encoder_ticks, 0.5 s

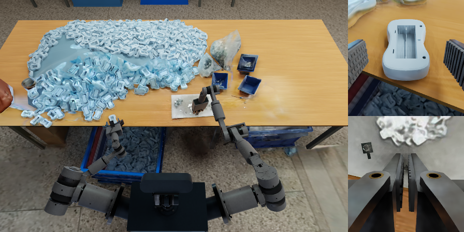R joints -34 95 100 -46 8 88 -6, 644 -177 23, 15 5 -99, 31 -95 0, 4. L joints 68 91 -58 -89 32 76 -77, 566 413 30, 78 31 -54, 37 -93 0, 71. Camera -155 -27 1306, 52 1 -86, 1 -100 0
1657,3127,3189,1521,2144,3053,1983,4,2824,3081,1391,1036,2407,2916,1173,71

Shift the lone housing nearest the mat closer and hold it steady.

1657,3128,3189,1519,2144,3055,1984,0,2825,3081,1393,1061,2411,2897,1159,70
